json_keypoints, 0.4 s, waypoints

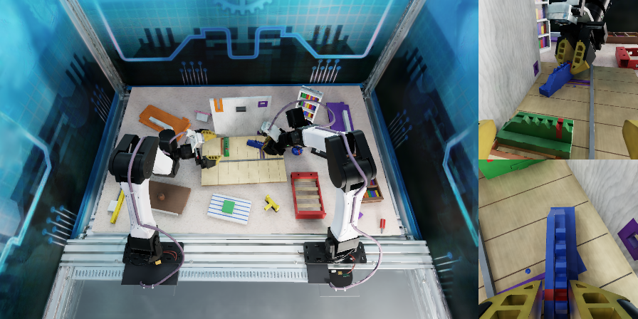R 407 -90 38, 21 68 -70, 94 -33 -4, 16. L 379 103 82, 25 -96 -10, -97 -25 0, 91. Camera -152 -7 942, 48 2 -88, 0 -100 -2
{"right": {"points": [382.1, -171.4, 122.1, 390.6, -83.7, 38.7, 424.2, -95.5, 37.3]}, "left": {"points": [348.5, 218.6, 94.5, 325.0, 89.0, 82.1, 432.6, 117.3, 82.4]}}

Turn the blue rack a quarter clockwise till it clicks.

{"right": {"points": [382.2, -171.6, 125.7, 393.2, -83.6, 43.0, 426.3, -95.3, 42.4]}, "left": {"points": [348.3, 218.5, 94.5, 324.5, 88.8, 82.1, 433.1, 117.5, 82.4]}}
